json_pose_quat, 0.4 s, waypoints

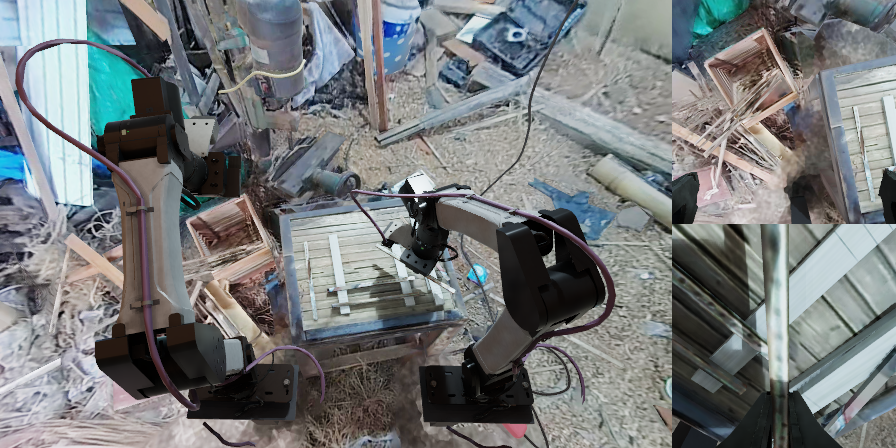R 244 -134 59, -1 1 -100, 82 -57 -2, 7. L 279 271 315, 46 -1 -89, -1 -100 0, 90. Camera -152 38 869, 53 1 -85, 1 -100 -1
{"right": {"position": [0.244, -0.134, 0.059], "rotation": [0.008, -0.886, -0.463, 0.003], "gripper": 0.007}, "left": {"position": [0.279, 0.271, 0.315], "rotation": [0.002, 0.971, -0.004, 0.238], "gripper": 0.090}}

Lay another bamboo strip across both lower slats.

{"right": {"position": [0.259, -0.070, 0.064], "rotation": [0.005, -0.776, -0.631, -0.003], "gripper": 0.000}}
